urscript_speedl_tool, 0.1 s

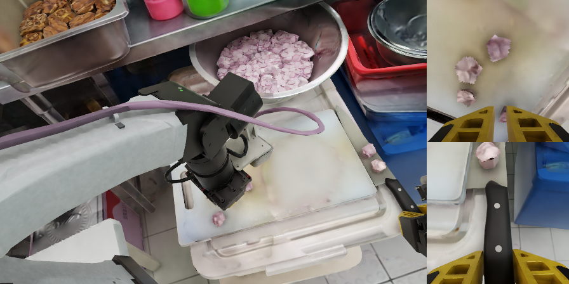R 254 546 171, -20 70 69, 96 0 28, 23. L -61 492 213, 6 100 5, 66 0 -75, 9. Camera 561, -14 83 54, 99 17 0

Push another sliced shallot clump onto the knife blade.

speedl(in_tool([0.000, 0.000, 0.000, 0.00, 0.00, 0.00]), a=5) # right
rq_move(255) # right
speedl(in_tool([0.000, 0.000, 0.032, -0.02, -0.14, 0.01]), a=5) # left
rq_move(228) # left
